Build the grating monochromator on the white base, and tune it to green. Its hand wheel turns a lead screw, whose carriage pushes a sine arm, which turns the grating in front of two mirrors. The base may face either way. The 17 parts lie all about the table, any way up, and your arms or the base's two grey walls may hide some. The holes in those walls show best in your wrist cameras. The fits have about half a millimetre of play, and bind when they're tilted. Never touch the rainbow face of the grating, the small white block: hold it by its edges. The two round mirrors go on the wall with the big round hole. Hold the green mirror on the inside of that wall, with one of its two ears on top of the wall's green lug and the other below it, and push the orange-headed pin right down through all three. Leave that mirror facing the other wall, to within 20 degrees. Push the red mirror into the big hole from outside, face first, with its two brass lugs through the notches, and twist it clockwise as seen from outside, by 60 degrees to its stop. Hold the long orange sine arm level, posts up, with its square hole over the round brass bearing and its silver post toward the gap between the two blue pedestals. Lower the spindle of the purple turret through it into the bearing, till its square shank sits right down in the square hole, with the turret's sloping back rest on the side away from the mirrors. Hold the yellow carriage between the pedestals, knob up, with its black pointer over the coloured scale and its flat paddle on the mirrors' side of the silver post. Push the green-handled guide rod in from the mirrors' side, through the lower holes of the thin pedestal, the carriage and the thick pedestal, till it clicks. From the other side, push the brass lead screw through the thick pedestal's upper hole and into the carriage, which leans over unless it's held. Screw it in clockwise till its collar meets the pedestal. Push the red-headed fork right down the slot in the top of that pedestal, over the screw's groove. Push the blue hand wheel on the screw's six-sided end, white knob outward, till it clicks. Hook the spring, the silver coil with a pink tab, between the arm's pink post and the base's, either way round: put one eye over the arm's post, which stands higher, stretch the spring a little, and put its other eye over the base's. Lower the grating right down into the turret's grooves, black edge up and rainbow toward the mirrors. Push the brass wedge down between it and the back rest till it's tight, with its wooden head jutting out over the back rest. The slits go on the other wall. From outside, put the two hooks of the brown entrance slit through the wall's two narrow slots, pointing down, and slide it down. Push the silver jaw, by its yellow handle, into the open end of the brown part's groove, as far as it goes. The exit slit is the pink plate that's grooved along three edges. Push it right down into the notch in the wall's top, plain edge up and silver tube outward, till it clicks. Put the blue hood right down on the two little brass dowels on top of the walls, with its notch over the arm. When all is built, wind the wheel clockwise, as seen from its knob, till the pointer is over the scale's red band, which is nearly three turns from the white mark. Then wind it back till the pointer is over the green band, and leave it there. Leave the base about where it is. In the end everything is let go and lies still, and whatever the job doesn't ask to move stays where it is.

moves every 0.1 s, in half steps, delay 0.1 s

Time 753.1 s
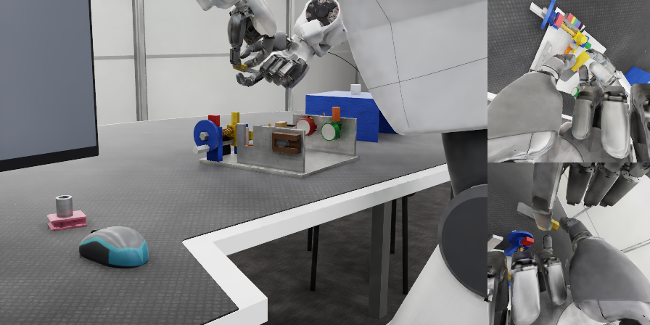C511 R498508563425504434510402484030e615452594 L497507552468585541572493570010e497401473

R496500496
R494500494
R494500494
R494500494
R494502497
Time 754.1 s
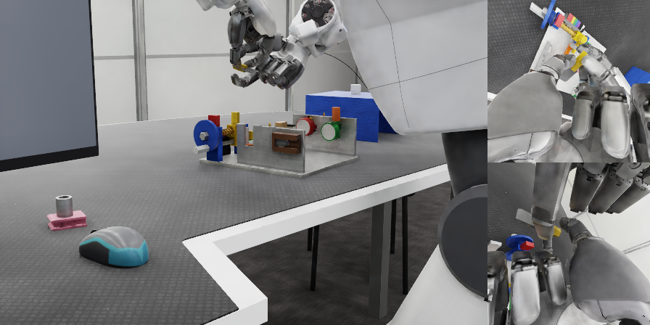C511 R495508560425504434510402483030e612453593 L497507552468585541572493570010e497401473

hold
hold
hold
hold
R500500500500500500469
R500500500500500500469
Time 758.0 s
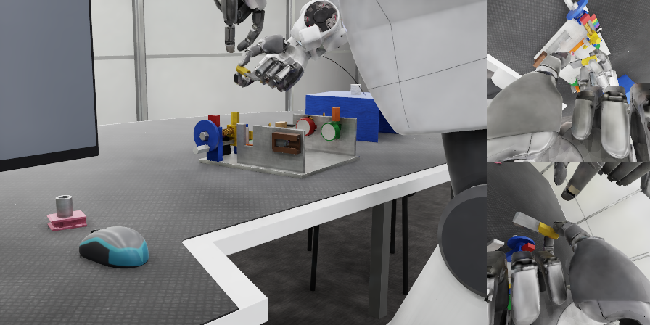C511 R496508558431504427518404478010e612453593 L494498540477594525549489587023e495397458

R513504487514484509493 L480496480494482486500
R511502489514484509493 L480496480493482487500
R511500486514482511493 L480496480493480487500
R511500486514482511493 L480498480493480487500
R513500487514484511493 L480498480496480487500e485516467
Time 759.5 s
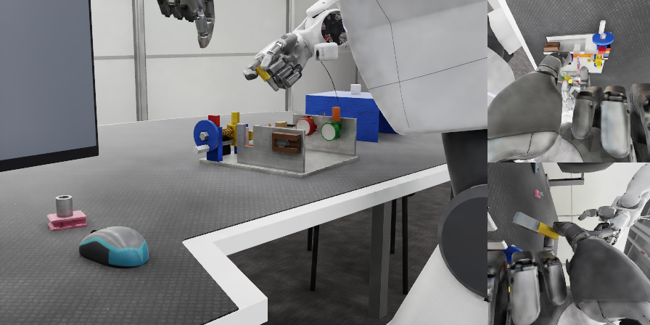C511 R505506545468523408559429462010e611448594 L480496523508600502493499600023e487406437

R513498487514482511493 L480496480494480486500e492522469
R511498486513482510493 L480496480494482486500e490526467
R511498486514482511493 L482498479493480487500
R511498486514484511493 L483498480493480487500
R511498486513484510493 L480498480494482486500
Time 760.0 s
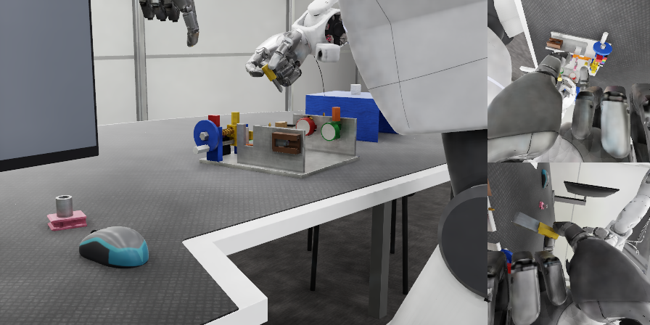C511 R509505541480533408572441464010e610445593 L475495518520598498475507597023e486410431

R513498487514482511493 L480496480494482486500e494526472
R513500487514482511493 L482496482493480487500e494528469
R513500484514484509493 L480498480493480487500
R513498484514484509493 L480498480493480487500
R511498486514482511493 L480498480493480487500
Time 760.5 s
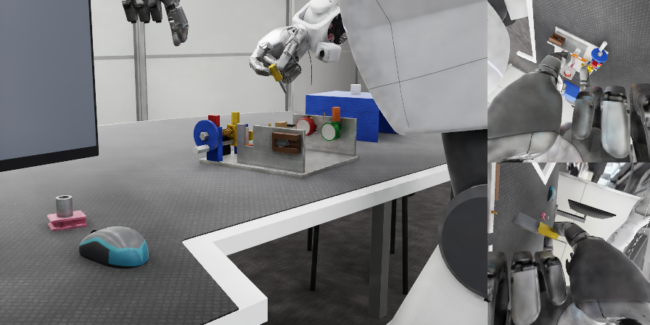C511 R512505536491544410582452469010e609443593 L471494513533594497460517590023e485414425

R511500486514482511493 L480498480494480486500e499526473
R513500487514482511493 L482496479494480486500e496532470
R513500487514484511493 L482498479493482487500
R511500486513484510493 L480498480493482487500
R511498486513482510493 L480498480493480487500
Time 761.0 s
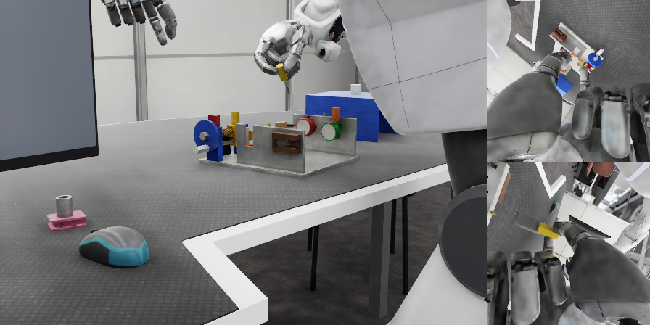C511 R516504532500555416591465477010e608440593 L466493507545589498448528580023e485419420

R511498486514482511493 L480498480494480489500e500524477
R513500484514484511493 L480498480493480487500e500528477
R514500486514484511493 L482498479493480484500
R513500487513482510493 L483496480494482486500
R511500486514482509493 L482498479493482487500
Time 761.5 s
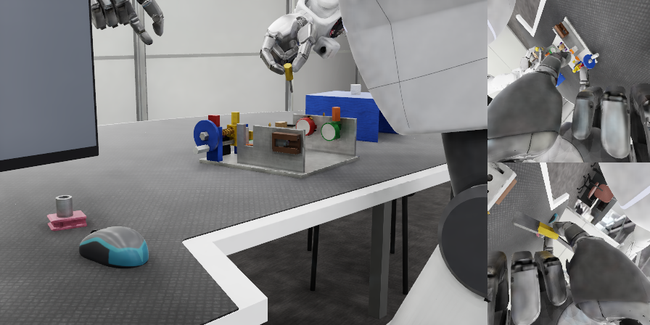C511 R520504527507566425597477489010e606437592 L462492502556583502438540568023e485423416

R511502486516482510493 L479498479493480487500
R511502486514484511493 L480498480493480487500e503522483
R514502483516480513493 L489500489496490493500e500522486
R517504480520476514493 L499502496
R518504479521474516493
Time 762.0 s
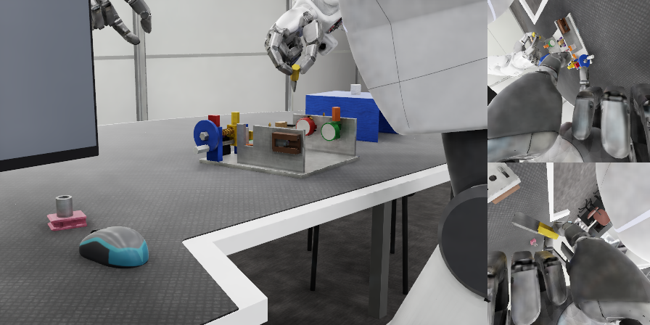C511 R524505522512577438599488504010e604433591 L458491498563577507434549557023e485426413

R518506482521474516493
R511504489511486509493
R510506487511486509493
R514512483517480514493
R510508487513486510493 Le501512493
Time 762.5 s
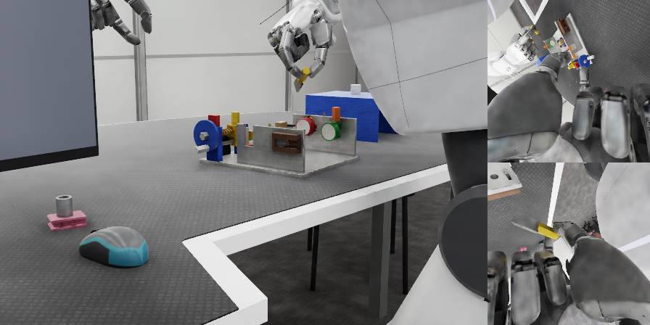C511 R529507517512587453598498521010e601429589 L458491498563577507434549557023e485427413

R510510490511486509493 Le500514492
R513516487514482511493
R511514486513484510493
R510514487511486509493
R511518489513484510493
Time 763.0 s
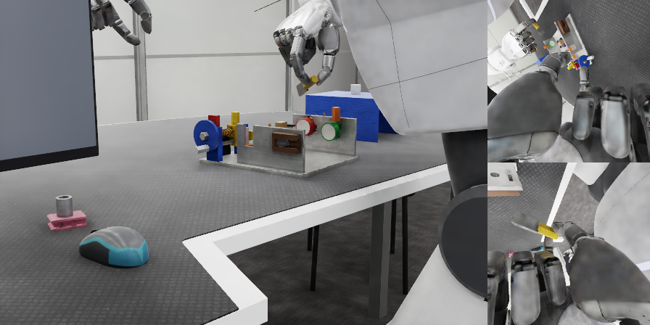C511 R533511514510593465593503536010e598427588 L458491498563577506434549557023e485428412

R513520487516484510493
R506512492508490506493
R504514493506492506493
R509522492510488507493
R511524489511486509493
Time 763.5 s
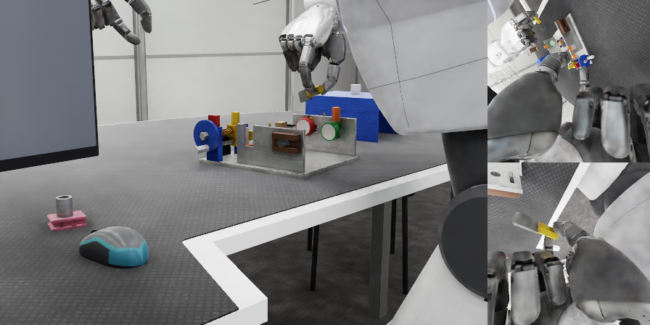C511 R536516511506597476588506547010e594426586 L458491498563577507434549557023e485428412

R510522487510488507493
R509524489508490506493
R509526492508490506493
R507526493508490506493
R507526493507490507493
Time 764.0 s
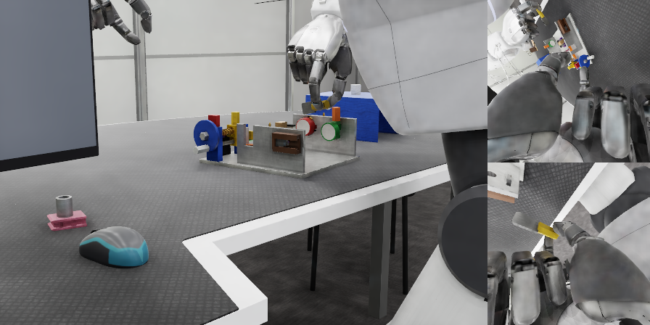C511 R539523509502599485582507556010e589427583 L458491498563577507434549557023e485428412

R509526492507490507493
R504518493506494503493
R503518494506494503493
R504524496507492504493
R506524494504494504493
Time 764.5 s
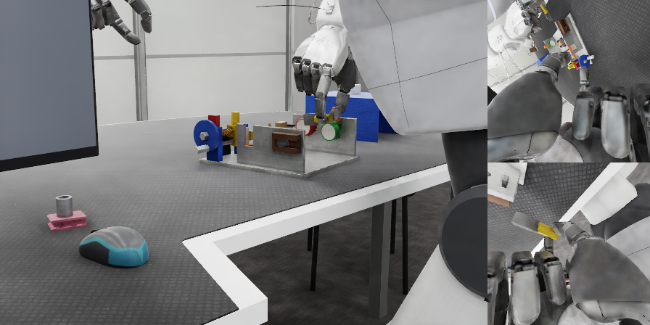C511 R541529507498600492577507563010e585429581 L458491498563577507434549557024e485428412

R506522494504494504493
R504520496504494504493
R501518496503494503493
R503516497504496501493
R504514496504496501493
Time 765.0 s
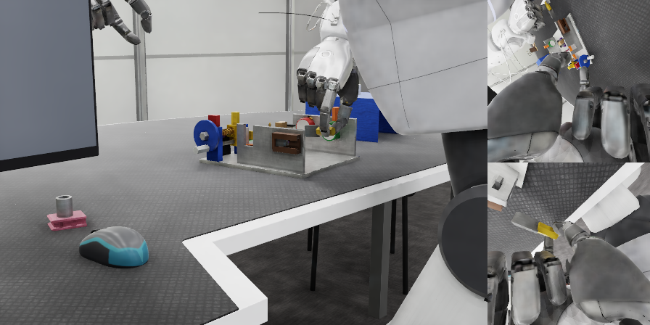C511 R542535506495600495574507567010e581432580 L458491498563577507434549557024e485428412

R504514496503496503493
R501510499
R500508500501498501493
R497510500
R496510501501498501493
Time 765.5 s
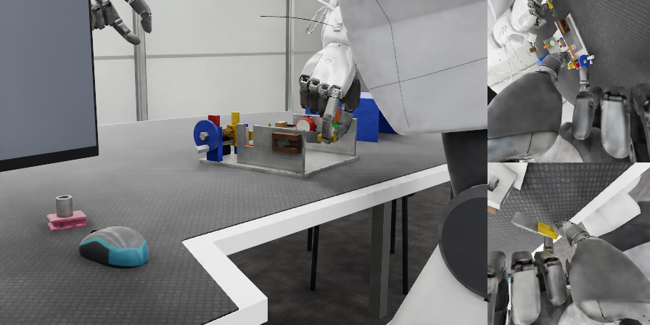C511 R542538506494600498572506569010e579433579 L458491498563577507434549557024e485428412

R497508503
R499506501e503512506
R497506500501498501493e503514506
R497508503
R499508501
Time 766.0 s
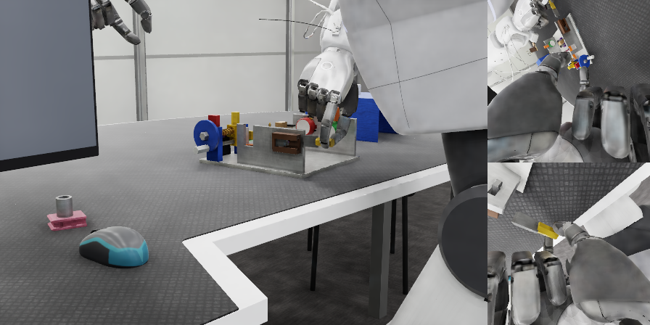C511 R541540506493600499571506570010e579435579 L458491498563577507434549557024e485428412

R499508501501498501493
R499506501
R497506500
R497508500501498501493
R499508501
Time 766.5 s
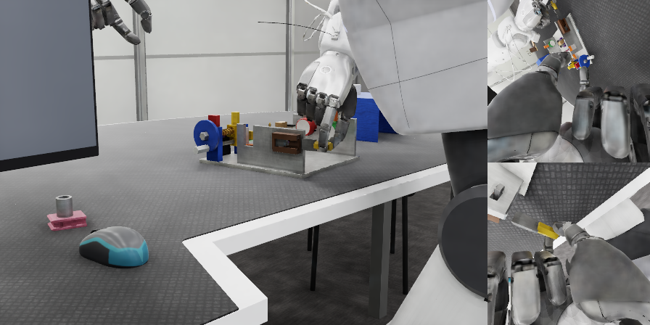C511 R541542507492600500570506571010e579437579 L458491498563577507434549557024e485428412

R499506501e506512506
Re506510506
hold
hold
hold
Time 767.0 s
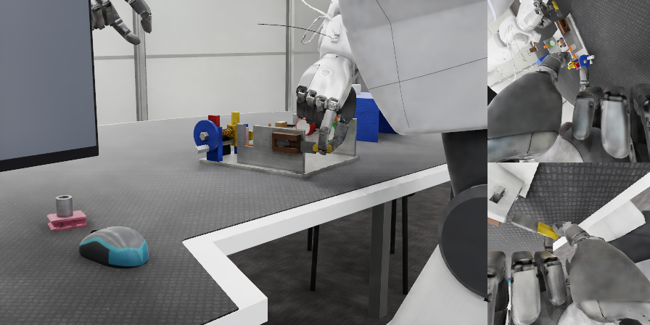C511 R541543507491600500569506572010e579438579 L458491498563577507434549557024e485428412

R499498501
R497498506501500501493
R496498507501502504493
R496496507
R499498504
hold
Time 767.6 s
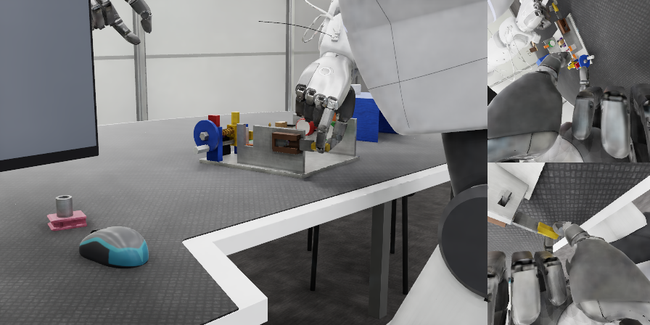C511 R540542508490599501570507571010e579438580 L458491498563577507434549557024e485428412

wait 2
R500500500500500503493
R499500501
R497500503
R496500504
R497500503
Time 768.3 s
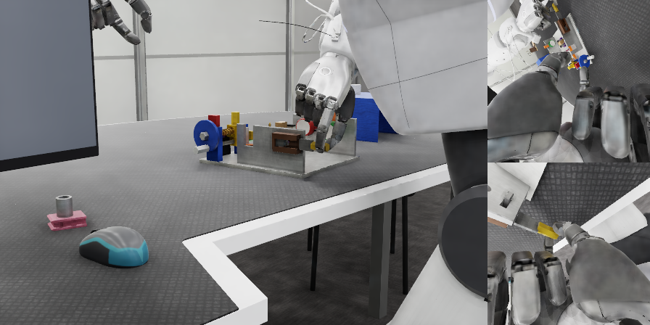C511 R540542509489599501570507571010e580438580 L458491498563577507434549557024e485428412

R499502501
R497500500
R497500500
R497500500
R497498500
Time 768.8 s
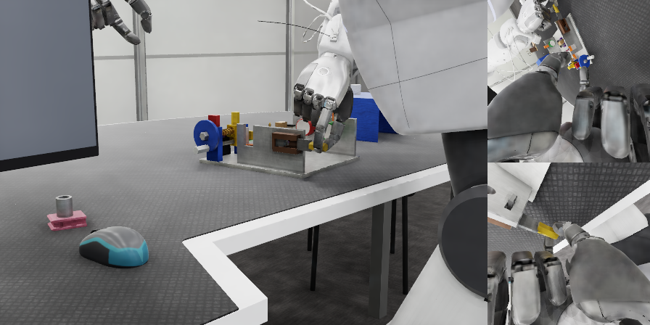C511 R539543509489599501570507571010e580438580 L458491498563577507434549557024e485428412

hold
R499498501
R497498503
R497498503
R497500503
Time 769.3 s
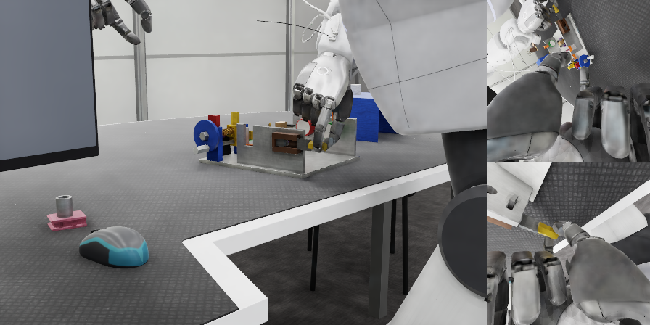C511 R539542509489599501570507571010e580438580 L458491498563577507434549557024e485428412

R496502501
hold
hold
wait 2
R496500501
R491500506
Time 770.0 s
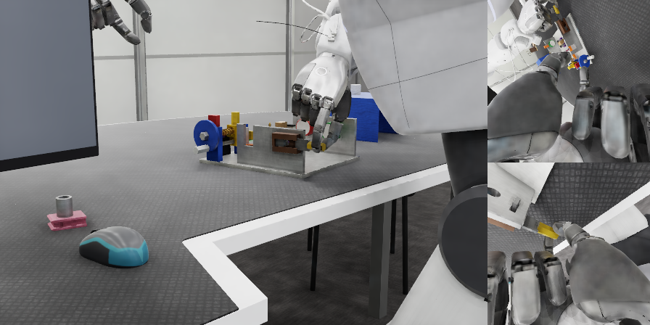C511 R538543510489599501570507571010e580438580 L458491498563577507434549557024e485428412

R496498504
R496498504
R493500504
R493500504
R496500504
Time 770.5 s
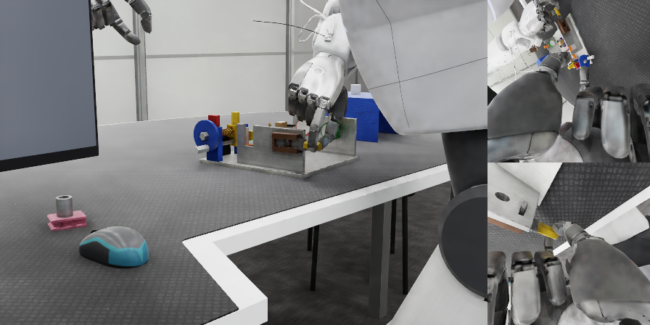C511 R537542511489599501570507571010e580438580 L458491498563577507434549557024e485428412

R496500504
R493500504
R493500504
R494500506
R494500506
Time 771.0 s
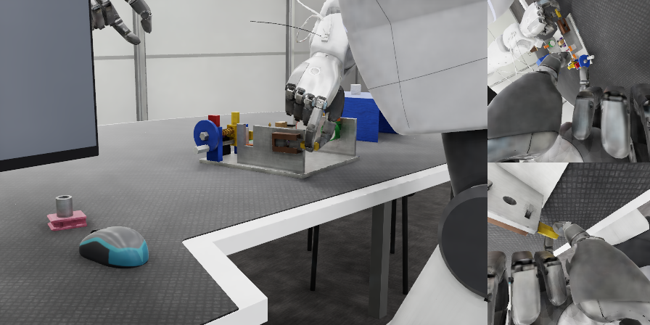C511 R535543512489599501570507571010e580438580 L458491498563577507434549557024e485428412

R493500504
R493500504
R494500506
R496498504
hold
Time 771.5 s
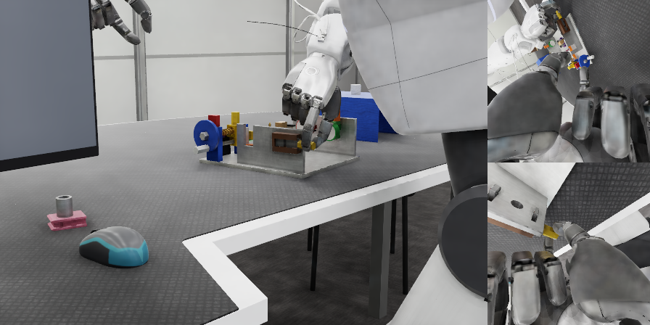C511 R534543513489599501570508571010e580438580 L458491498563577507434549557024e485428412

hold
hold
R499500501500502500520 L500496500500500500511
R499500501500502500520 L500492500500500500511
R499500501500500500515 L500494500501500501506
hold
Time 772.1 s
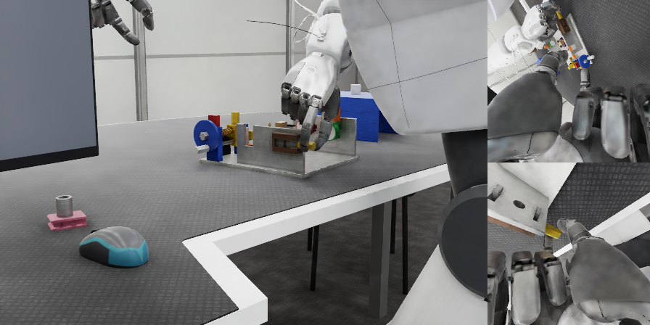C511 R534542513488599500570508571024e580437580 L458490498563577506434549557033e486428412

R503490500
R503476500
R503472500
R501474499
R501478499
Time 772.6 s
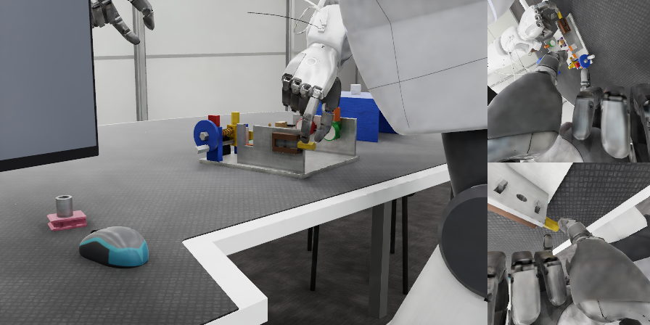C511 R534538513489599500570508571026e581434580 L458490498563577507434549557033e486429412

R503480500
R501482501
R501484501
R503486500
R503486500
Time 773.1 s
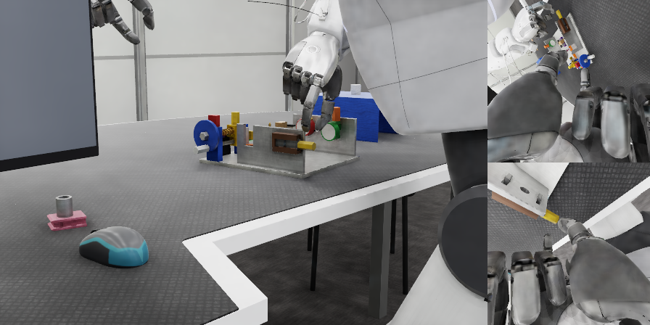C511 R534533513488599500570508571026e583430581 L458490498563577507434549557033e486429412

R500488500
R500490500
R503490500
R503490500
R500492500
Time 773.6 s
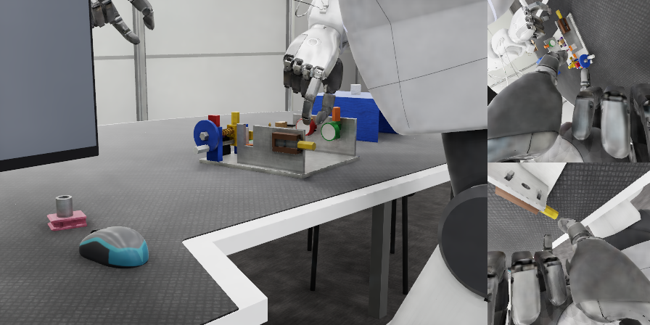C511 R535529513488599500570508571026e584428581 L458490498563577507434549557033e486429412

R500492500
R503492500
R503494500
R500494500
R500492500
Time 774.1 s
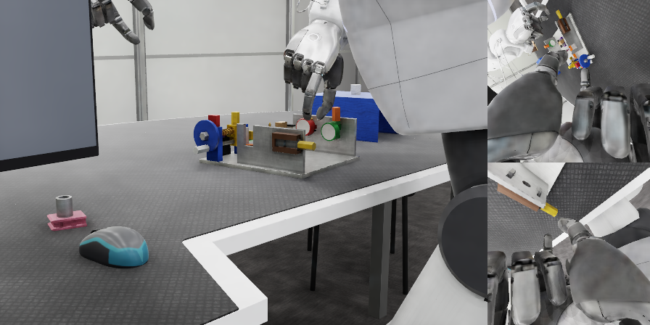C511 R535527513488599500570508571026e585427581 L458490498563577507434549557033e486429412

R503492500
R503494500
R500494500
R500492500
R501494501
